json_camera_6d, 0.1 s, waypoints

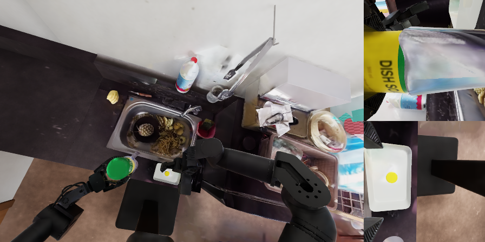R -60 283 731, -44 51 74, -89 -34 -30, 103. L -255 206 640, 83 -47 29, -52 -85 12, 84. Camera 900, 17 -25 -95
{"right": {"position": [-0.060, 0.283, 0.731], "rotation": [-0.096, 0.789, -0.607, -0.894, -0.337, -0.296], "gripper": 0.103}, "left": {"position": [-0.255, 0.206, 0.640], "rotation": [-0.191, 0.253, 0.948, -0.520, -0.846, 0.121], "gripper": 0.084}}

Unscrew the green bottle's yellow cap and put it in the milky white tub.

{"right": {"position": [-0.059, 0.283, 0.731], "rotation": [-0.099, 0.785, -0.612, -0.892, -0.342, -0.295], "gripper": 0.103}, "left": {"position": [-0.254, 0.208, 0.646], "rotation": [-0.184, 0.263, 0.947, -0.527, -0.840, 0.131], "gripper": 0.042}}
